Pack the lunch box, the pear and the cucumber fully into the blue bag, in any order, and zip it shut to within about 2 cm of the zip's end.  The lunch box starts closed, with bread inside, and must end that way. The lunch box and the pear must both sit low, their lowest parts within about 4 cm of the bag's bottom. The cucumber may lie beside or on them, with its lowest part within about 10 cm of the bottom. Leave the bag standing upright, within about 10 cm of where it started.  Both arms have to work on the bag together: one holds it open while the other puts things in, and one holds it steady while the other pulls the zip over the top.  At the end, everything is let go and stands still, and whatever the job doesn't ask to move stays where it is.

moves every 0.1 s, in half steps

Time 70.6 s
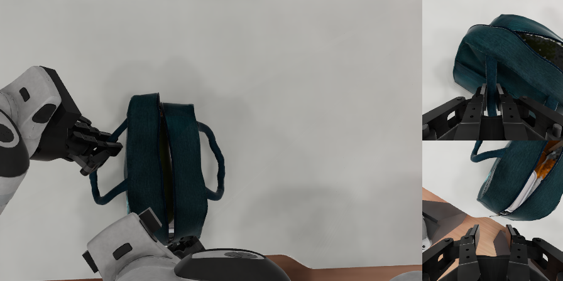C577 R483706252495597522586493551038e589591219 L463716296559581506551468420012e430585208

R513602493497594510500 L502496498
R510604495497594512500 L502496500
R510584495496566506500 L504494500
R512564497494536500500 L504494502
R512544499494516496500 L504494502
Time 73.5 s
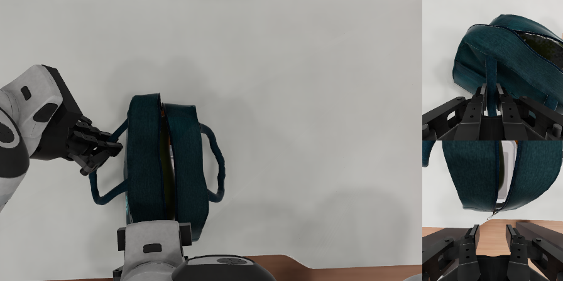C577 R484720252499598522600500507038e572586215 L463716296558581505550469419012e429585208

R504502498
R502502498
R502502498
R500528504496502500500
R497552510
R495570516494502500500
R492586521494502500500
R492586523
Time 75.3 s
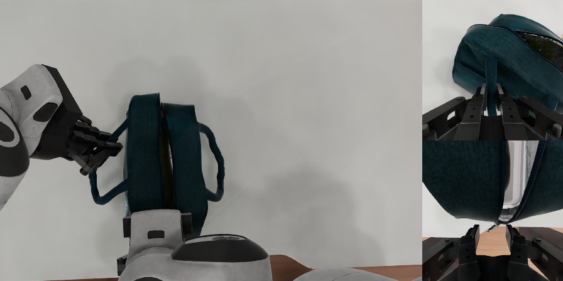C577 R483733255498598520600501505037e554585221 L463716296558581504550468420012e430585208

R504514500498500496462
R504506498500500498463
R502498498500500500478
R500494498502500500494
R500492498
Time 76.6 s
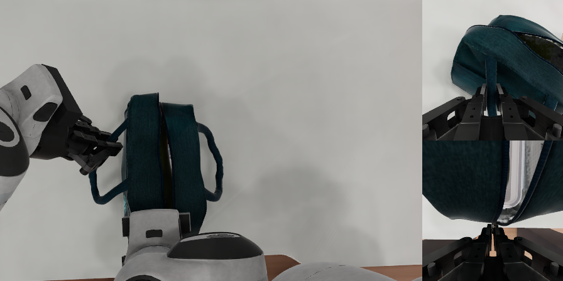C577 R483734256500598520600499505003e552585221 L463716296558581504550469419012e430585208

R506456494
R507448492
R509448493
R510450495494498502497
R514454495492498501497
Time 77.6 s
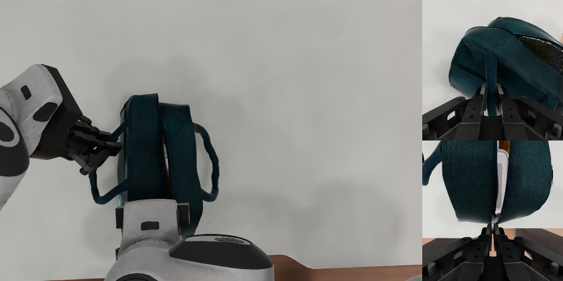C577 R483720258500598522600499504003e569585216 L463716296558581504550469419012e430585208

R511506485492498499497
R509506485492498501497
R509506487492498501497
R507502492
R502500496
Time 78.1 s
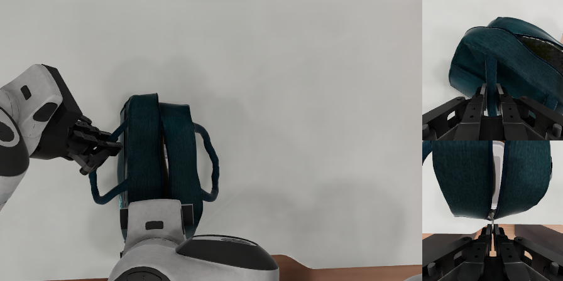C577 R485721256500598518600499505003e570586217 L463716296558581504550469419012e430585208

hold
hold
hold
hold
hold
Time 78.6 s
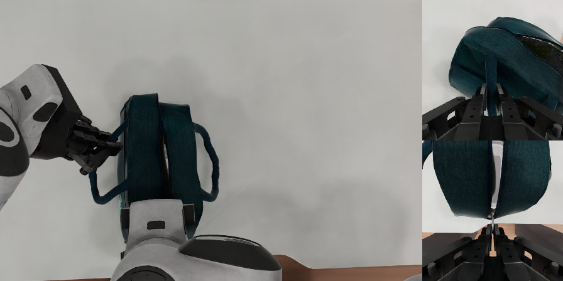C577 R485721256499598518600500505003e571586216 L463716296558581504550469419012e430585208

hold
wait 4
R497486508
R495470516496500498497
R494454524494500498497 L504498500
R491442533494500498497 L506498500
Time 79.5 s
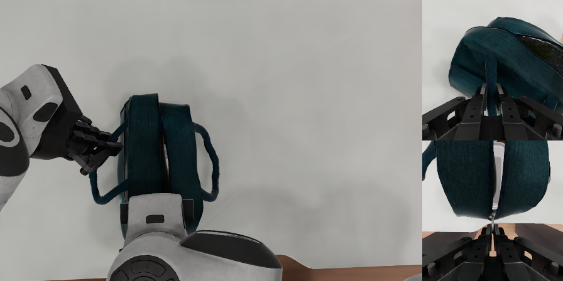C577 R484718257499599515600500505003e572586217 L463716296558581504550468419012e430585208

R491436537492508499497 L508498501
R493436540492514499497 L508498499
R495442546492520499497 L510498499
R494448548492524499497 L510498501
R494456550492534501497 L510498501
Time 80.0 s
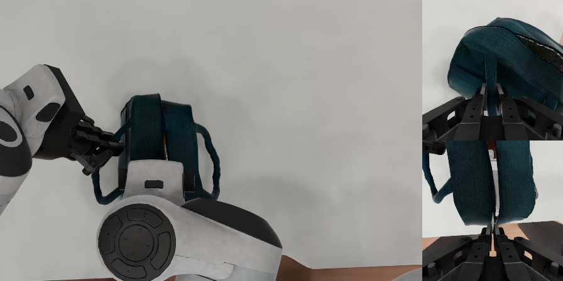C577 R483709263499600509600501495003e577587217 L464716296558581504550468419012e430585208

R494462550492544501497 L512498501
R492466552494552500497 L512498501
R492470554494556500497 L514498501
R490476555496558498497 L512498501
R488482557496558498497 L510498501
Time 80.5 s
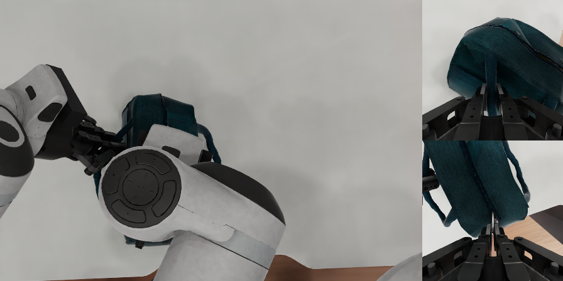C577 R483704270497600503594504465003e577587217 L465716296559581504550468419012e430585208

R485490559496558496497 L510498501
R483496561496558494497 L510498501
R483500563497558492497 L508498503
R483502565497558492497 L506498502
R485504565497558492497 L504498502
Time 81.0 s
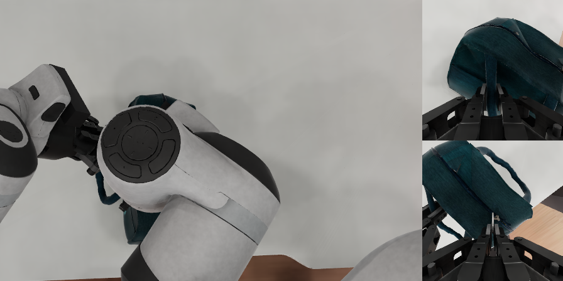C577 R482703277496600501576503435003e573586217 L466716296558581504550468419012e430585208

R485504565497560492497
R487504563497560490497
R487504563495558490497
R487504563495558490497
R487504565495558490497
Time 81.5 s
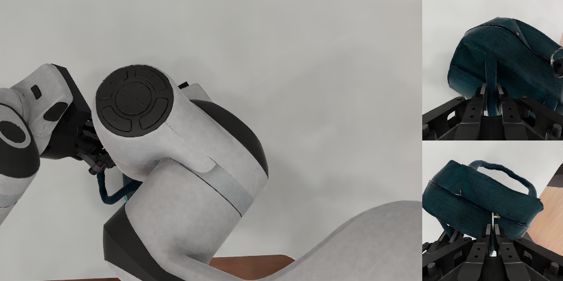C577 R481702285497600498548500413003e567585220 L466716296558581504550469419012e430585208

R489504565495558490497
R489506563495558490497
R489506563495558490497
R491506564495558490497
R491508564493558489497
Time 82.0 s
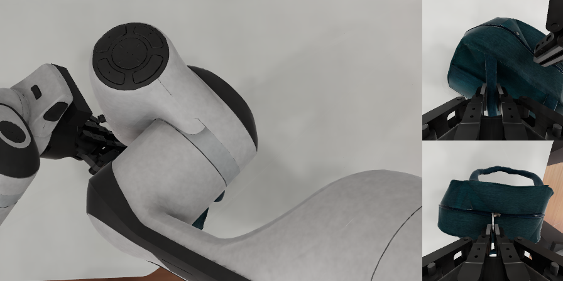C577 R480702293497600495515496401003e560585223 L466716296558581504550468419012e430585208

R491508564493558487497
R493508564493558487497
R493510564491558487497
R493510564491558487497
R495510564491558485497
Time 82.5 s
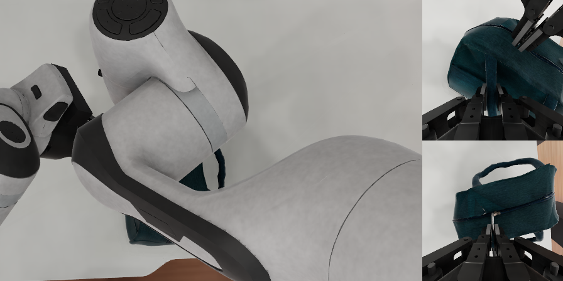C577 R480702301497600491480491402003e554586227 L466716296558581504550468419012e430585208

R495512566491558485497
R493514564491558485497 Le510500497
R493518566491558485497 Le510500497
R495520566491558483497
R495524568489556483497
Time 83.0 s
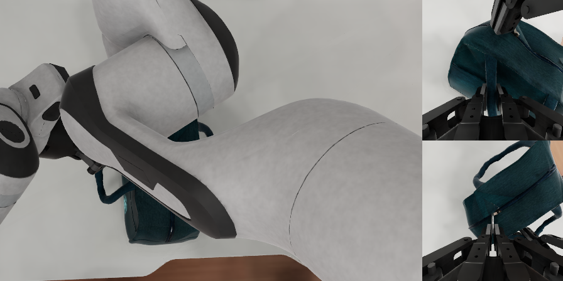C577 R480703309497599487447487416003e547587232 L465716297557582505551469420012e431585208

R495528568489556483497 L504498498
R495532568487554483497 L506498498
R497536568487552481497 L504498498
R495544566487544483497
R493550564487534483497
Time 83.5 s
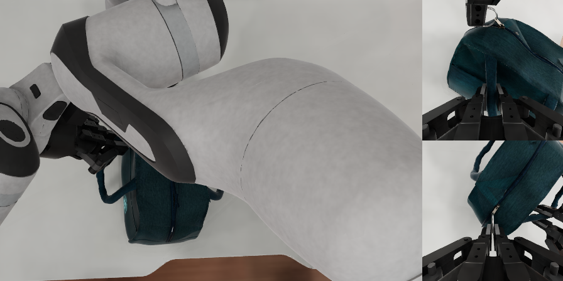C577 R480707317497598480424485437003e539591238 L466716297558581505551468420012e431585208

R493556560487526485497
R492560558487524485497e434550571
R492564550489518487497e443550568
R491568543489512489497
R489570533491508491497
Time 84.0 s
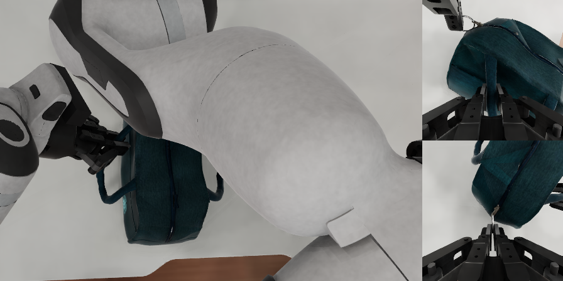C577 R479716323498597475417484446003e531596246 L466715297558581504550468419012e431585208

R488570527491504491497
R486572521492502493497
R487572517494500494497
R489572515
R489570515
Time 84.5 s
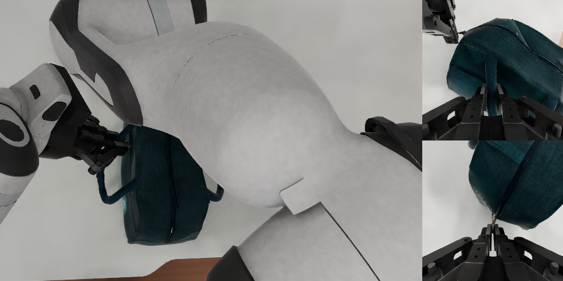C577 R478726324500596472416485447003e525601251 L466715296558581504550468419012e431585208

R491554513
R491550511
R491544511
R491542511
R493536512
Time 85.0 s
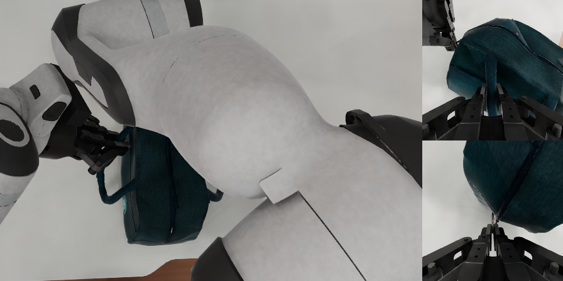C577 R478732324501596472416485447003e523604253 L466715296558581504550468419012e431585208

R493536512
R493536512
R493538512
R493540510
R495540510
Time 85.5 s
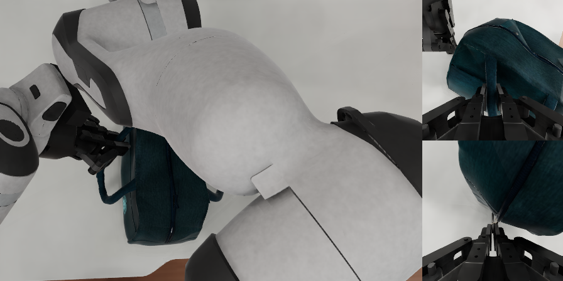C577 R477735323501596472416485447003e522605254 L466715296558581504550468419012e431585208

R495534512
R497528512
R497524512
R497522514
R497520514
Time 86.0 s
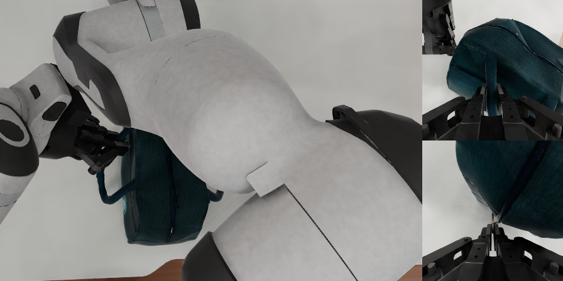C577 R477736323501596472416485447003e521605255 L466715296558581504550468419012e431585208

R497520514
R497520512
R497516510
R501510508
R505508508
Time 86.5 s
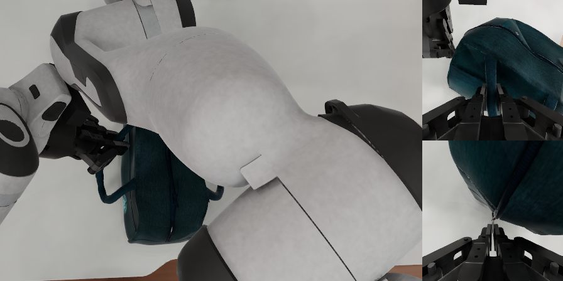C577 R476738324501596471416484447003e520607256 L466716297558581505550469419012e431585208

R509506509
R510508507
R508508507
R508508507
R508508507
R508508507
R508508507
R504504502500502498531 L502500498498500500530
R500500500500502498531 L500500500498500500530
R499480510500502498531 L478468498498500500530
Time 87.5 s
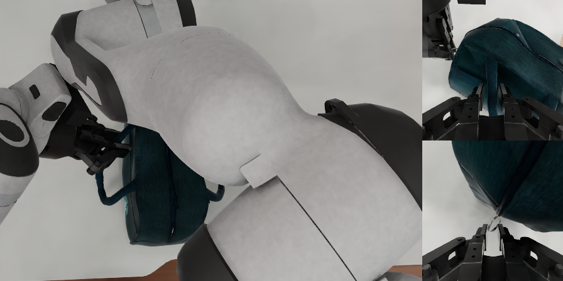C577 R476738324501596471416485447022e520607256 L466715296558581504550469419027e431585207

R498458522500500498518 L454434497498500500521
R498428532500500498506 L430404497500498502508
R501406536 L412384499
R506406531 L430410499
R510416521 L454446497
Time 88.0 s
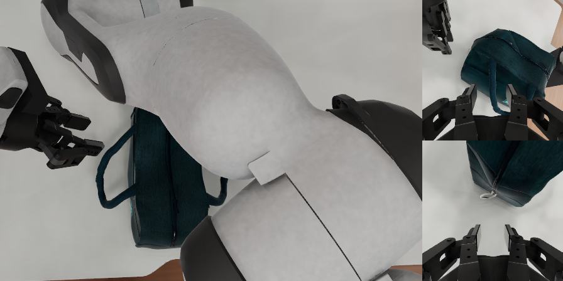C577 R473729331498596471416483448034e521607257 L457700297559580505549468419042e430587194

R515428509 L474482494
R518440499500500494500 L485504493496500506500
R518448495501500492500 L485514493494500506500
R521452494501500492500 L486512495496500504500
R521452494501500492500 L488508499
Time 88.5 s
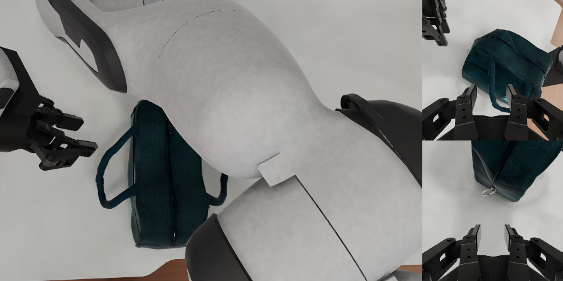C577 R473723334498596471417482448034e522606257 L455699296558581505550469419042e430587191

R521452494501500492500 L490506501
R520452496501500492500 L494504504
R521456494501500492500 L498504504
R521462492503502492500 L500502502
R521466488503502492500
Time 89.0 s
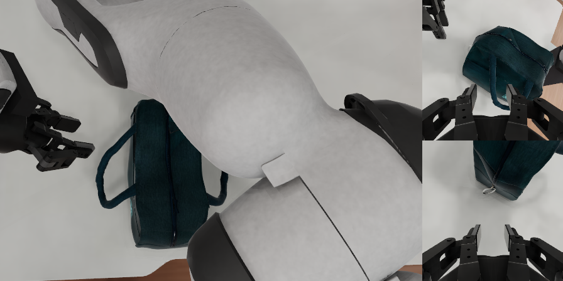C577 R473721335498596471417482447034e523606257 L454700295558581504551468420042e430587191

R523470486501502492500 L500498504
R523470486501502492500 L500498504
R523470486501502492500 L500496504
R517472487500502494500 L500496504
R511480487 L500498504
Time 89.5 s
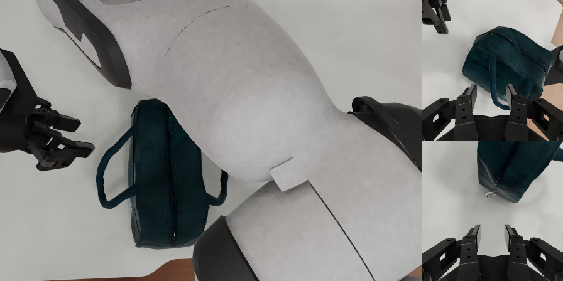C577 R475717335500596471416484448034e524605256 L454699296558581504551468420042e430587191

R507492486
R505502488
R503508492
R500508498
R498506504
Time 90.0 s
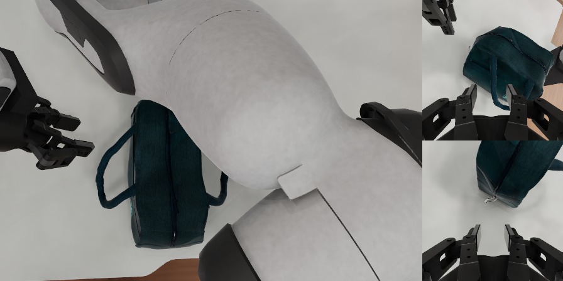C577 R476717332501595470416484448034e525603255 L454699296558581504551468420042e430587192

R497502508
R497502510
R497502508
R498502506
R498502504
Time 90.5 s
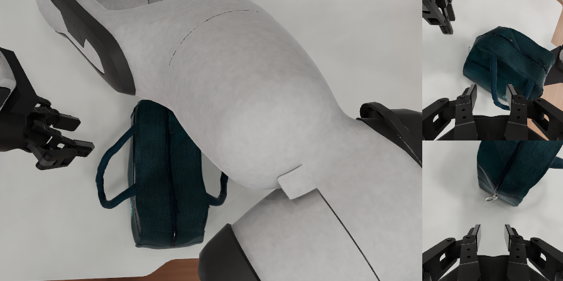C577 R476717333501596471416485448034e525603255 L454699296558581504550468420042e430587192

R498502502
hold
hold
hold
hold
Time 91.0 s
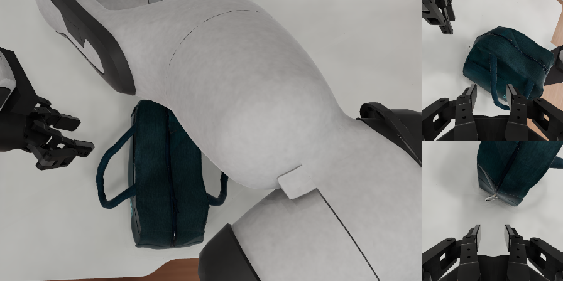C577 R476717333501596471416485448034e525603255 L454699296558581504550468420042e430587192

hold
hold
hold
hold
hold
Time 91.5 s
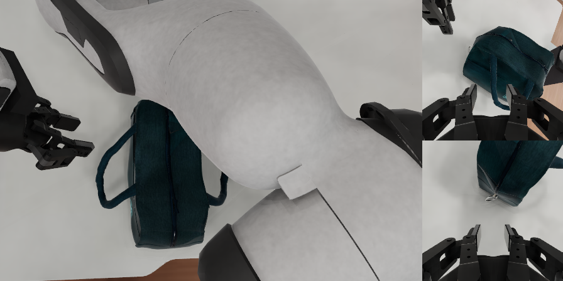C577 R476717333501596471416485448034e525603255 L454699296558581504550468420042e430587192

done
